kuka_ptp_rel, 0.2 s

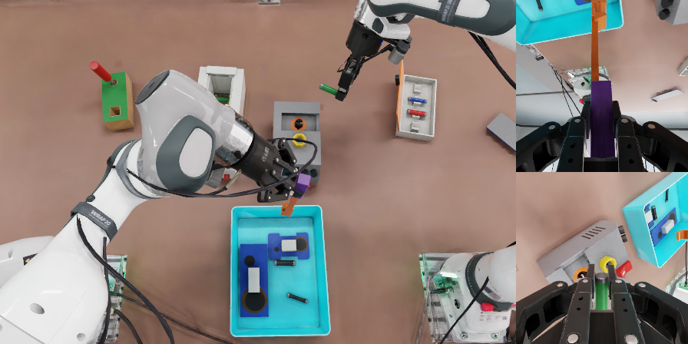R joints 3 19 27 -100 18 99 144, 433 -170 261, -48 25 -84, -74 40 54, 16. L joints 17 -44 -67 -132 -88 109 -91, 171 -44 347, -21 -65 -73, 97 -25 -6, 24. Camera -38 27 1054, 32 1 -95, -1 -100 -1

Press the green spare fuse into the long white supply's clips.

R: PTP_REL {A1 0.53, A2 0.26, A3 0.51, A4 -1.31, A5 1.46, A6 1.16, A7 0.72}
R: GRIP(0.0)
L: PTP_REL {A1 4.37, A2 2.38, A3 -1.96, A4 2.43, A5 1.38, A6 0.09, A7 4.53}
L: GRIP(0.0)
